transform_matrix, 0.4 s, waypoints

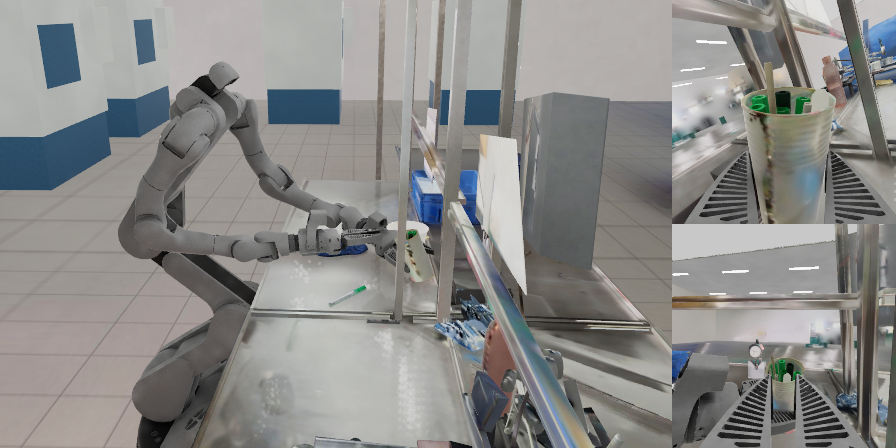R 499 -77 187, 97 22 6, 22 -98 2, 28. L 632 -65 106, 70 -71 -12, -70 -63 -33, 95. Camera 557 -1764 837, -10 93 -34, 99 11 0
right matrix: -0.060 0.216 0.975 0.499 0.011 -0.976 0.217 -0.077 0.998 0.024 0.056 0.187; gripper: 0.028
left matrix: -0.157 -0.700 0.696 0.632 -0.309 -0.635 -0.708 -0.065 0.938 -0.326 -0.116 0.106; gripper: 0.095

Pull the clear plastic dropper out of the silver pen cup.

right matrix: -0.063 0.217 0.974 0.501 0.009 -0.976 0.218 -0.071 0.998 0.023 0.059 0.183; gripper: 0.030
left matrix: -0.161 -0.701 0.695 0.632 -0.306 -0.634 -0.710 -0.065 0.938 -0.327 -0.112 0.105; gripper: 0.090
